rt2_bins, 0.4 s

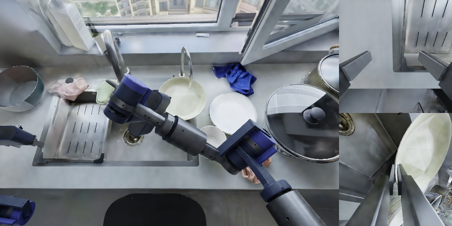R 522 -75 312, 38 -31 -87, 66 -56 50, 5. L 415 483 250, 2 0 -100, 0 -100 0, 90. Camera 227 -117 965, 42 3 -91, 1 -100 -3

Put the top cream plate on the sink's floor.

0 115 165 62 128 129 136 255 128 128 128 128 128 128 1
